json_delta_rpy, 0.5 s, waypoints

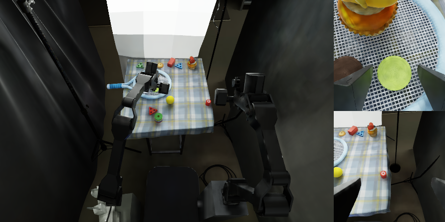R 352 -254 283, 76 1 -65, -2 -100 -3, 86. L 593 86 28, 51 -15 -84, -26 -96 2, 57. Camera -132 23 927, 53 0 -85, -1 -100 0

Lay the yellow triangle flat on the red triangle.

{"right": {"position": {"x": 0.0, "y": 0.0, "z": 0.1}, "rotation": {"roll": 0.0, "pitch": -0.1, "yaw": 0.0}}, "left": {"position": {"x": -18.8, "y": 13.5, "z": 38.4}, "rotation": {"roll": 1.6, "pitch": 3.0, "yaw": -5.7}}}
